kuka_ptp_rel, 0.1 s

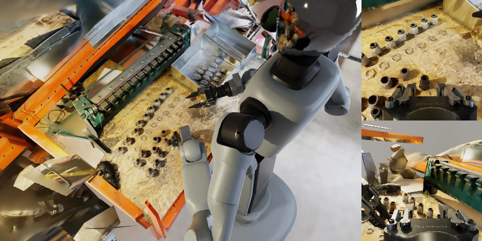R joints -94 70 13 121 -5 -4 -35, 331 42 191, 55 81 -22, 84 -53 12, 46. L joints 109 -41 -18 -132 -35 33 -13, 297 156 80, 59 -34 -73, -50 -86 0, 38. Camera -148 619 1277, 35 -38 -86, -74 -67 0

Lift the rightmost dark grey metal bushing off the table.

R: GRIP(45.7)
L: PTP_REL {A1 -2.74, A2 0.41, A3 2.57, A4 1.45, A5 -0.68, A6 -0.36, A7 -0.90}
L: GRIP(37.9)
